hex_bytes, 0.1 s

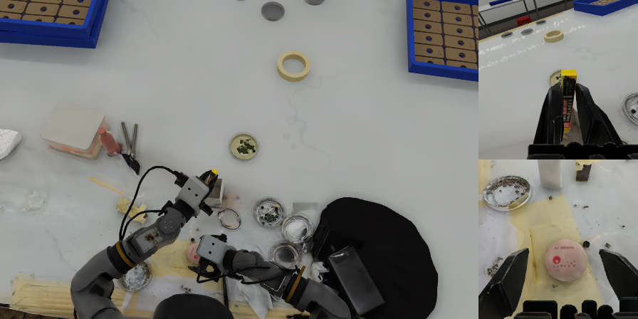R -81 987 197, -76 59 27, 34 1 94, 71. L -47 877 357, 53 23 82, 80 17 -57, 13. Camera 1030, 2 91 42, 100 -2 0

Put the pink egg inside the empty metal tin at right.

8008008008008008001F77E27FA805800800800E92
